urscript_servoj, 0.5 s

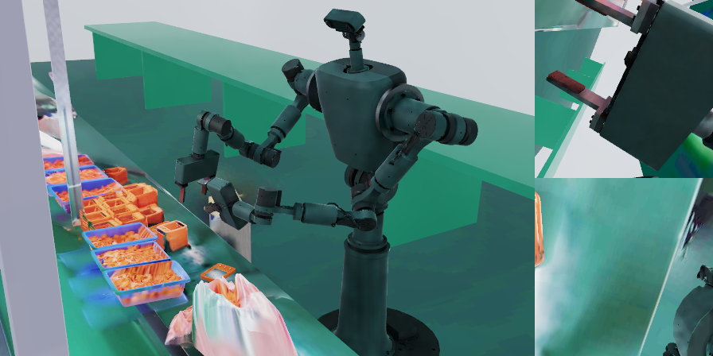R joints 158 -111 63 65 -2 -125 -79, 585 -256 123, 9 -21 -97, -94 -33 -1, 86. L joints -116 -122 107 -76 -56 59 -36, 592 -108 176, 18 -98 -4, 38 3 92, 86. Base. Camera 1238 1526 868, -43 -83 -34, -89 46 0
servoj([2.7516, -1.9393, 1.1083, 1.1353, -0.0412, -2.1870, -1.3794]) # right
rq_move(0) # right
servoj([-2.0250, -2.1211, 1.8632, -1.3323, -0.9775, 1.0273, -0.6332]) # left
rq_move(0) # left
set_base([0.000, 0.000, 0.0000])

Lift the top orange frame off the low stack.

set_base([0.024, -0.005, 0.0108])
